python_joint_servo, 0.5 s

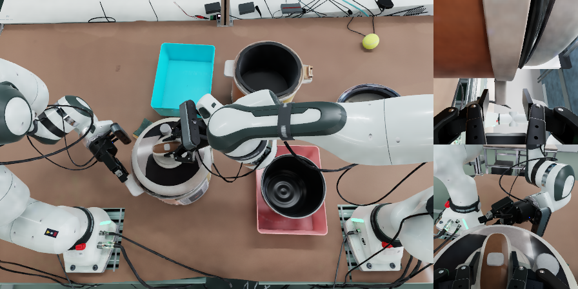R joints 42 15 34 -114 81 166 -103, 212 190 312, -11 82 -56, 99 14 1, 44. L joints -16 18 17 -148 -41 75 84, 136 345 204, -78 -63 2, 2 1 100, 48. Camera -35 32 1047, 33 1 -94, -1 -100 -2
right.servo_j([0.726, 0.265, 0.593, -1.992, 1.418, 2.903, -1.793])
right.gripper.move(0.044)
left.servo_j([-0.284, 0.314, 0.295, -2.589, -0.716, 1.302, 1.472])
left.gripper.move(0.048)

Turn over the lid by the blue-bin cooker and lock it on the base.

right.servo_j([0.720, 0.335, 0.607, -1.945, 1.523, 2.905, -1.925])
right.gripper.move(0.004)
left.servo_j([-0.292, 0.290, 0.293, -2.620, -0.743, 1.331, 1.472])
left.gripper.move(0.008)
